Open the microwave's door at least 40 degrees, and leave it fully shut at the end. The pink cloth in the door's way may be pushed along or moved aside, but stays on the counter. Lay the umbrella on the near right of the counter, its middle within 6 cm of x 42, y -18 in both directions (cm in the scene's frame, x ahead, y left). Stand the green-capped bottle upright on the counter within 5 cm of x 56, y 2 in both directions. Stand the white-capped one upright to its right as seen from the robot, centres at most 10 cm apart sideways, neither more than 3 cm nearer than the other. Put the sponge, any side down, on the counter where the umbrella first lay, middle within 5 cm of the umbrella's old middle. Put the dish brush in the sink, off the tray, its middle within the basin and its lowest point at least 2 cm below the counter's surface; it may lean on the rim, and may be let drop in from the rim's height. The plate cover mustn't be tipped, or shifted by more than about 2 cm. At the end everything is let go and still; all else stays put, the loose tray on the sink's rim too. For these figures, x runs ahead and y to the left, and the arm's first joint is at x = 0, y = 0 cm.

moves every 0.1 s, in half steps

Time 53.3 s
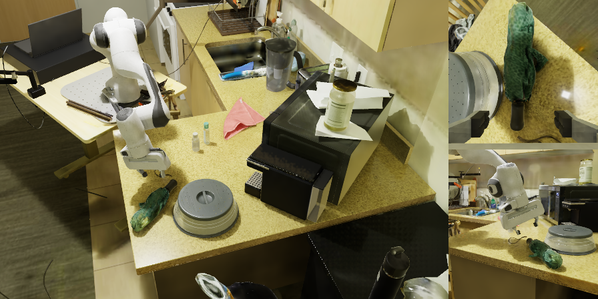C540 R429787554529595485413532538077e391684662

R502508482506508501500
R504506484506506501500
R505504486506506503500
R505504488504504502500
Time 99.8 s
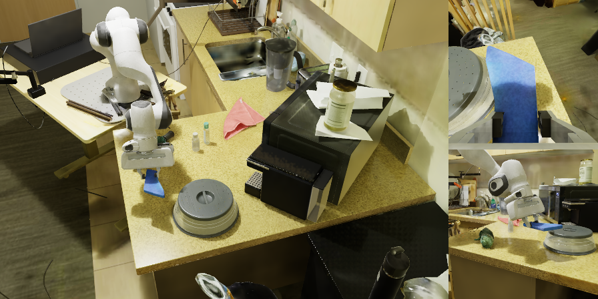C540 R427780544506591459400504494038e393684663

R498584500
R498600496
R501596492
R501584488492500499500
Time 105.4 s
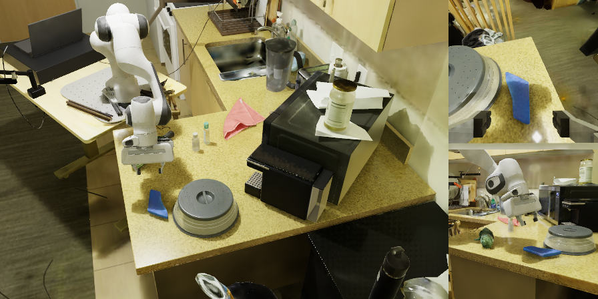C540 R427777548506590457400504494072e393679666

R497496508
R497500506
R498500504
hold
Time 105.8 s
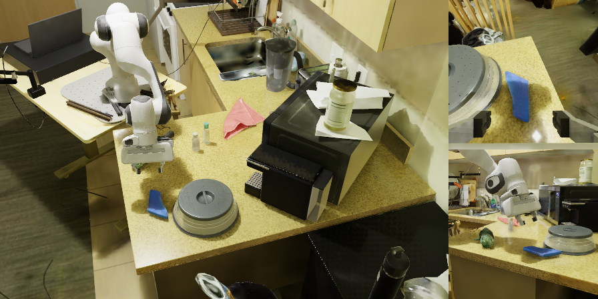C540 R426777549506591458400504494072e393678666

hold
hold
hold
hold
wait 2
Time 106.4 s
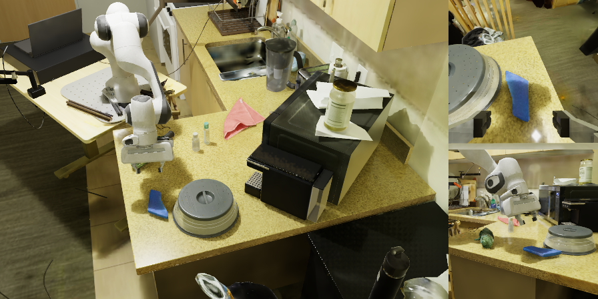C540 R426776549506591458400503494072e393678666

hold
hold
hold
hold
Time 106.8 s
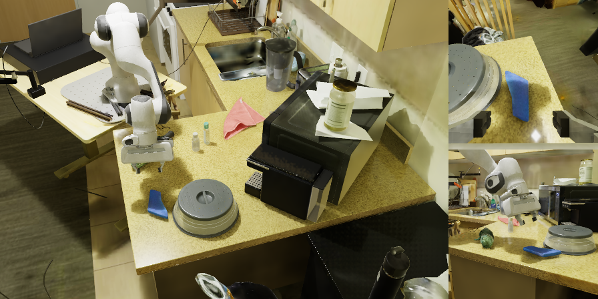C540 R426777549506591458400503493072e393678666

hold
hold
hold
hold
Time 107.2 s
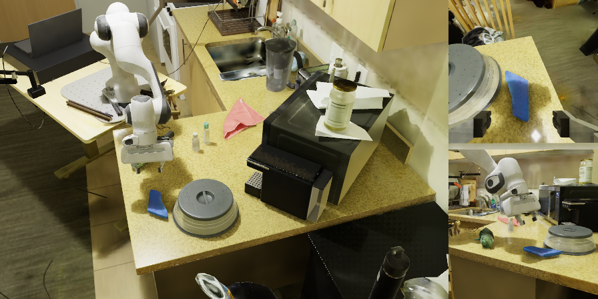C540 R426777549506591458400503493072e393678666

done
